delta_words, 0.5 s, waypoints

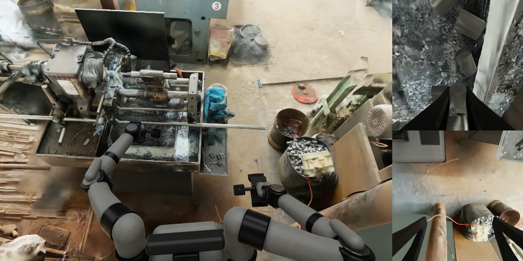R 252 1078 270, -8 99 12, -6 -13 99, 89. L -298 1152 559, -10 99 -1, -2 -2 -100, 20. Camera 1223, 0 88 47, 100 0 0

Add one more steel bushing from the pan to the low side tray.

R right 0 tipaway 0 close 1 L right 2 up 27 near 1 tipleft 1 close 20
